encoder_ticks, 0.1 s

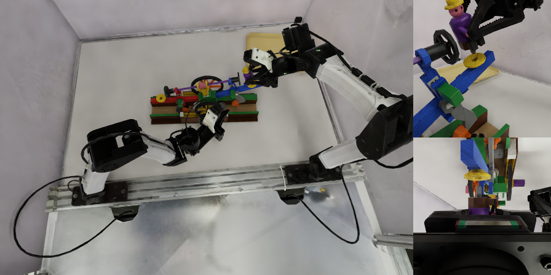R joints 20 84 71 -40 -38 -46, 312 -174 230, 23 74 -63, -97 23 -8, 39. L joints -74 123 53 73 -23 1, 217 -90 159, 64 -77 5, -77 -64 0, 0. Camera -145 5 885, 36 -2 -93, -9 -100 -2
2281,3009,2854,1598,1618,1529,39,1212,3444,2649,2879,1789,2056,0

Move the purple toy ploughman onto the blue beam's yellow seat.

2265,2999,2840,1610,1604,1509,33,1212,3444,2649,2879,1789,2056,0
